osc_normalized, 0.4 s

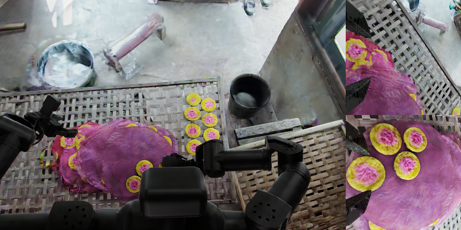R 241 37 22, 12 54 -83, 98 -17 2, 78. L 410 461 160, 34 -24 -91, -57 -82 0, 87. Camera 31 -18 1283, 36 2 -93, 1 -100 -2

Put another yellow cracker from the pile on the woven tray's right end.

[-0.002, -0.004, 0.048, -0.004, 0.009, 0.004, -0.44, 0.000, 0.000, 0.000, 0.000, 0.000, 0.000, -0.85]
